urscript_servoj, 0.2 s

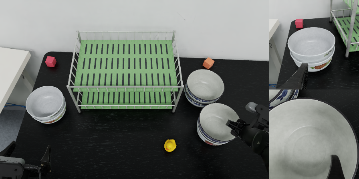R joints -18 68 -32 4 25 7, 269 -383 150, 51 -14 -85, -45 -88 -13, 41. L joints -3 -3 3 -5 20 3, 180 285 200, 95 -4 -30, -7 -99 -9, 100. Camera -12 -17 859, 52 0 -85, 1 -100 1
servoj([-0.3198, 1.1803, -0.5667, 0.0731, 0.4393, 0.1148]) # right
rq_move(151) # right
servoj([-0.0510, -0.0495, 0.0498, -0.0804, 0.3454, 0.0479]) # left
rq_move(0) # left

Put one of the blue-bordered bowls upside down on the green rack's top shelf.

servoj([-0.3418, 1.2080, -0.5498, 0.0908, 0.3851, 0.0752]) # right
rq_move(152) # right
